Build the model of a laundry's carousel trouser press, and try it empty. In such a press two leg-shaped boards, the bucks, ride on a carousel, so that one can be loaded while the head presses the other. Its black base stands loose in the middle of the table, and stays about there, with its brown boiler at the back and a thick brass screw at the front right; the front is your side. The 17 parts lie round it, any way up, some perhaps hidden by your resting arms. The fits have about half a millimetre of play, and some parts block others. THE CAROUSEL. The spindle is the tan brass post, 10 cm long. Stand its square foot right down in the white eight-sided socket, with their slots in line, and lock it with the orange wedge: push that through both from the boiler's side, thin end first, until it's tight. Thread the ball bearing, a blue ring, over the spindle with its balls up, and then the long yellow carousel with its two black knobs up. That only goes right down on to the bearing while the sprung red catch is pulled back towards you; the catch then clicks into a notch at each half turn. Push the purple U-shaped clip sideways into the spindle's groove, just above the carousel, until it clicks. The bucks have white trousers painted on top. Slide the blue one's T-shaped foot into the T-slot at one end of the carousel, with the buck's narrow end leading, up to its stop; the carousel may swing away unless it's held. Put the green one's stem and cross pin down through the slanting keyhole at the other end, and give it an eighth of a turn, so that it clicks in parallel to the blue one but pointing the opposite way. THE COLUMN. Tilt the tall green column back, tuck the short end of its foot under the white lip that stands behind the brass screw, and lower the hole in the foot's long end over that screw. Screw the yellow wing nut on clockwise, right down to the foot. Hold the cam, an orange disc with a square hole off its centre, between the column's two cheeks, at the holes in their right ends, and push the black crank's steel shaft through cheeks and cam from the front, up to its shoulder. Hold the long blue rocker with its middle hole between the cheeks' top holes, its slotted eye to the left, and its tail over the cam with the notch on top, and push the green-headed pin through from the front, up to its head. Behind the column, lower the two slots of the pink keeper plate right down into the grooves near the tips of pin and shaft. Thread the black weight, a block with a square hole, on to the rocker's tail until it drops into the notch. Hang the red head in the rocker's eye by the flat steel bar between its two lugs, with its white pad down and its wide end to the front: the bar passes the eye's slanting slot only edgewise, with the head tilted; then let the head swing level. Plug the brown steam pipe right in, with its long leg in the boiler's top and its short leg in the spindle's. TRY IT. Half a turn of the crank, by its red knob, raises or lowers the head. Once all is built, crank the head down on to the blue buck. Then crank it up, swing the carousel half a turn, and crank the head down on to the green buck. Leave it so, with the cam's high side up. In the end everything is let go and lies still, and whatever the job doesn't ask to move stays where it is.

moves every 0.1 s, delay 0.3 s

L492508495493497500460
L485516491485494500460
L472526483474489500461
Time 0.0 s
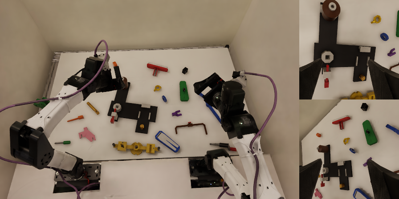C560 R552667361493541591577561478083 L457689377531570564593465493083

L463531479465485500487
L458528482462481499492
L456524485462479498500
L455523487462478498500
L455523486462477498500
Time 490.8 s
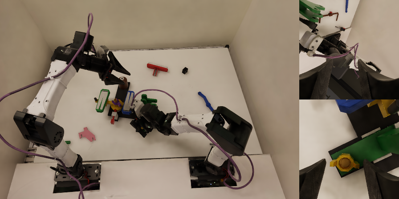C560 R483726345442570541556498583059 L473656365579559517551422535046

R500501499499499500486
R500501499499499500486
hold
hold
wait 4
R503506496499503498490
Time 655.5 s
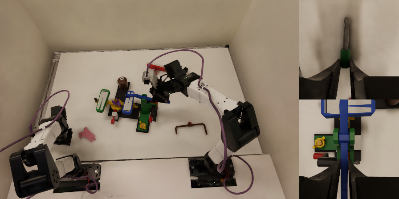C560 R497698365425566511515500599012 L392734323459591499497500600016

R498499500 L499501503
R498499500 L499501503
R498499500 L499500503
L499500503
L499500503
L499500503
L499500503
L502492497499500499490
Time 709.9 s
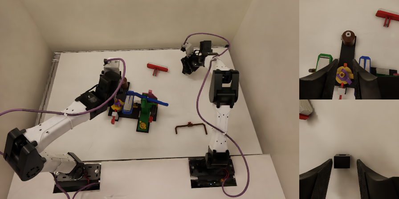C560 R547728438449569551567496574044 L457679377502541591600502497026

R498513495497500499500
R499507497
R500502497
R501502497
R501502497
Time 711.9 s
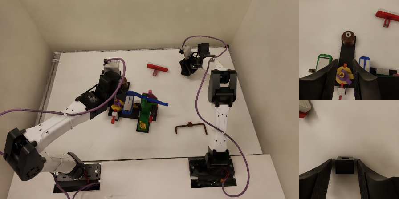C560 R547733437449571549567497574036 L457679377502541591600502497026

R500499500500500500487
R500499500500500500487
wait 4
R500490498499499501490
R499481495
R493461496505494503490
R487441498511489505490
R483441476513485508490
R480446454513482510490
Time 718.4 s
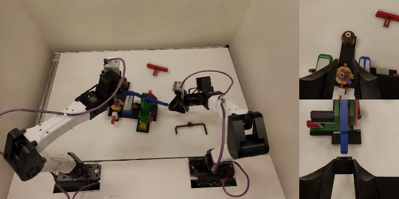C560 R519709362411543515516497599028 L457679378502541591600502497026

R497500500
R496500500
R495499501
R497500501
R498500501
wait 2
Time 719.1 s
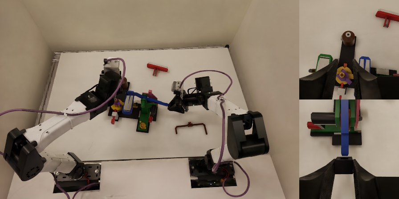C560 R517708361411543515515498599028 L457679378502541591600502497026

hold
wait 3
R499500500
R498500500
R497499500
R497499501
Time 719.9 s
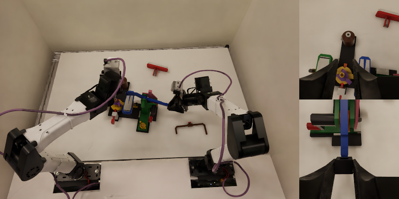C560 R517708362411543515516498599028 L457679378502541591600502497026

R496498501
R494497502501500500490
R494496502
R494496502
R496496502
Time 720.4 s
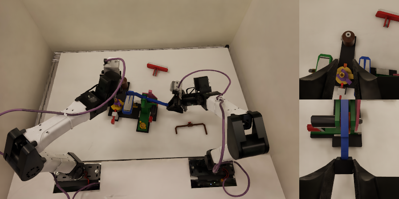C560 R516708361411543515515498599028 L457679378502541591600502497026

R498496502
R499497502
R500497502
R500497502
R500497502
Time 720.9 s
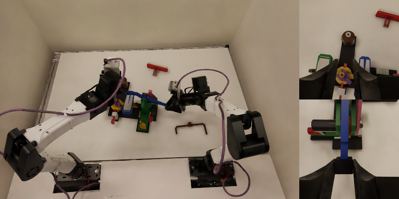C560 R514708362411543515515498599028 L457679378502541591600502497026

R500497502
R500497502
R500497502
R500497502
R500497502
R500497502
R500497502
R500497501
R500497501
R500497501
R500498501
R500498501
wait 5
R498499500
R496499501500501502490
R494498501
R491497502500502500490
R492498501
R492498502501501499490
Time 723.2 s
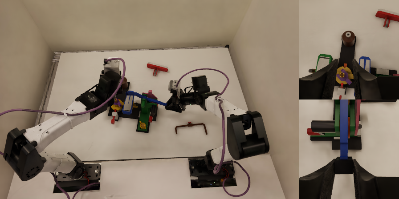C560 R514707362411543515516498599028 L457679378502541591600502497026

R492497504502500499490
R493497504
R491496504
R491497504502499501490
R491498504
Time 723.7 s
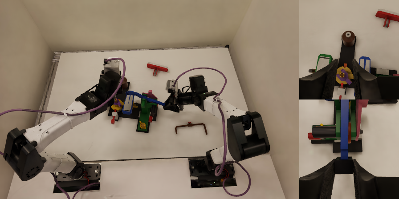C560 R511706362412544515516497599028 L457679378502541591600502497026

R490496504
R488495504501500503490
R489495504501499503490
R491496504501499503490
R494498503
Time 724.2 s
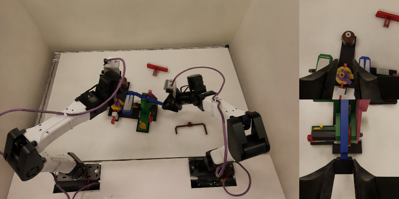C560 R510706362412545516517497599028 L457679378502541591600502497026

R495499503
R495500503
R495500503
R496500502
R497501501
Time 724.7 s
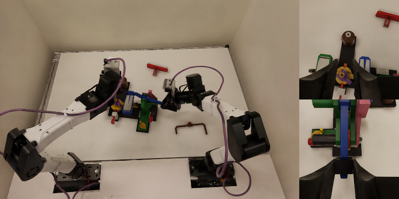C560 R509705363412544516517497599028 L457679378502541591600502497026

hold
hold
hold
hold
hold
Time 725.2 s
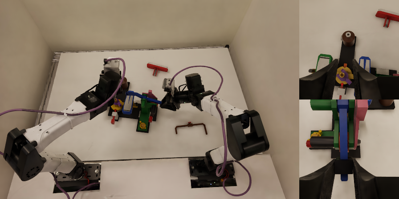C560 R508705363411543516516497599028 L457679378502541591600502497026

hold
R500502500
R500503499499500500490
R500504499
R500504500
R502504499
R503505499
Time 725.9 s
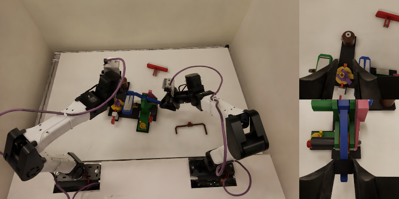C560 R507705363411542515516497599028 L457679378502541591600502497026

R505505499
R506505499
R506506499
R506506498
R506506497
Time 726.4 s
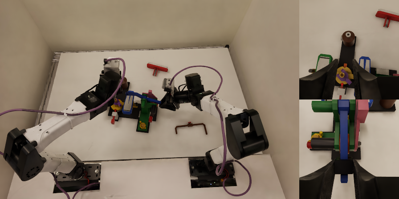C560 R507705363410542515515497599028 L457679378502541591600502497026

R506507498
R505506497
R503506497
R502506497
R502505498
R503505499
R503505499
R503505499
R503505499
R504506499
R503506499
R503505499
R503505499
R503505499
R503505499
R502505498
R502505498
R502504498
R502504498
R502504498
R501504498
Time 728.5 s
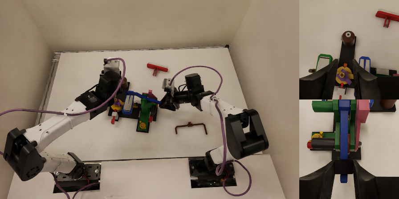C560 R507705363410541515515497599028 L457679378501541591600502497026

R502504498
R502504498
R502504498
R501504498
R501504498
R502504498
R503502499
R504500500498501499490
R505500500
R506500499
R506500500
R505500500
R503500500
R502498500
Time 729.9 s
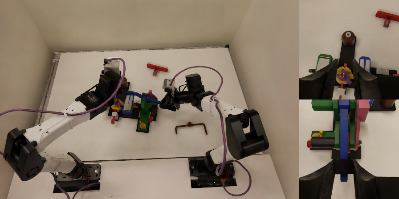C560 R508706363410542515516497599028 L457679378501541591600502497026

R501498500
R500498500
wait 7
R500498500
R500499500500500500514
R500500500500500500512
R505496500500500500511
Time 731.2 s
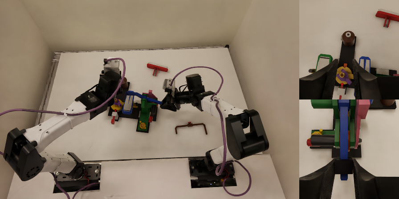C560 R508706363411542515516497599028 L457679378501541591600502497026

R510490502
R510476503504500502500
R507461504506499503500
R501450505508497504500
R498446508510496504500
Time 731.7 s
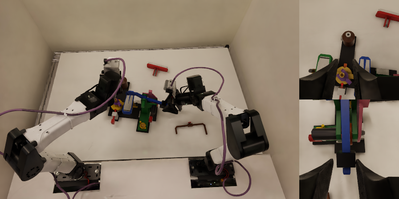C560 R512709361413547515519504598040 L457679378501541591600502497026

R498456507509496504500
R497466503507496504500
R496474503506497505500
R495476505507497505500
R494475508508497506500
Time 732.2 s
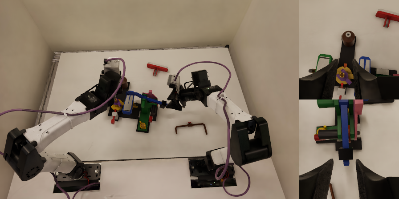C560 R514699361413548515519503598040 L457679378501541591600502497026

R493475508509497506500
R493474509510497506500
R493474510510497506500
R493476509509497505500
R495483508508498504500
